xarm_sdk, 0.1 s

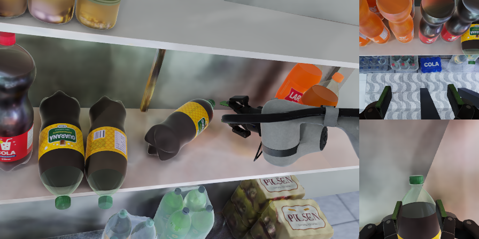R 669 -414 86, 82 29 -50, -42 -29 -86, 53. L 345 409 400, 46 0 -89, 2 -100 1, 85. Camera 3 204 718, 63 -44 -64, -31 -90 31
right.set_servo_cartesian([669.0, -413.6, 86.3, -120.1, -6.9, -66.5])
right.set_gripper_position(528)
left.set_servo_cartesian([344.7, 408.9, 399.8, 179.1, -27.5, 1.4])
left.set_gripper_position(845)

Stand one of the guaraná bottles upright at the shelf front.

right.set_servo_cartesian([692.5, -412.9, 72.1, -116.5, -6.2, -66.5])
right.set_gripper_position(533)
